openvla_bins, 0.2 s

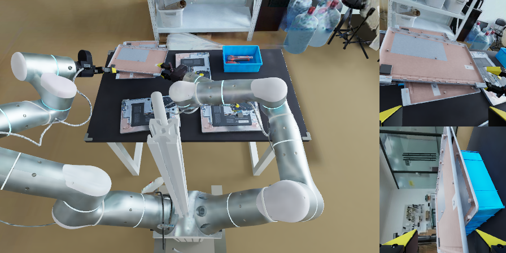R -164 -319 1193, -79 -43 44, 14 58 80, 55. L -406 -274 1047, 51 -18 84, 86 8 -50, 85. Camera 970, -2 -51 -86

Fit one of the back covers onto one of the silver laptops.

125 126 129 128 128 128 169 127 128 127 128 128 128 255
